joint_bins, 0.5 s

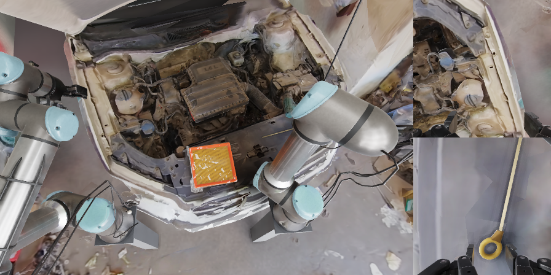R joints 46 -82 132 -147 -81 21, 437 -558 35, 19 5 -98, 88 44 19, 46. L joints 73 -125 112 -104 -81 -17, 380 456 417, 48 2 -88, -4 100 0, 87. Camera -192 -3 1046, 51 -3 -86, -6 -100 0

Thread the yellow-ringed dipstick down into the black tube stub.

129 131 128 125 128 129 134 128 128 128 128 128 128 255
